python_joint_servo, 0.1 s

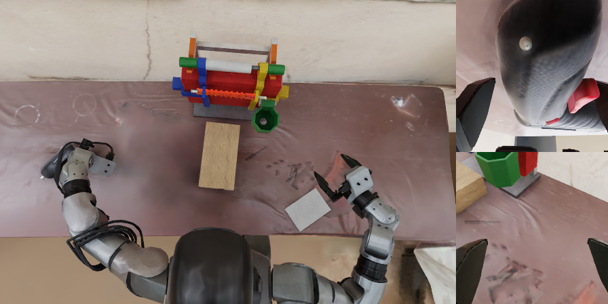R joints 11 -54 -41 -16 39 32 57, 252 -280 175, 74 48 -47, 56 -83 3, 81. L joints -57 71 -60 56 39 -25 -45, 267 450 22, 13 44 -89, -95 31 1, 81. Camera 158 2 860, 17 -1 -98, 4 -100 2
right.servo_j([0.187, -0.948, -0.715, -0.287, 0.684, 0.556, 0.995])
right.gripper.move(0.081)
left.servo_j([-0.988, 1.246, -1.044, 0.983, 0.680, -0.438, -0.782])
left.gripper.move(0.081)

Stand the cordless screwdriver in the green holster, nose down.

right.gripper.move(0.082)
left.servo_j([-0.997, 1.234, -1.054, 1.038, 0.695, -0.462, -0.759])
left.gripper.move(0.082)
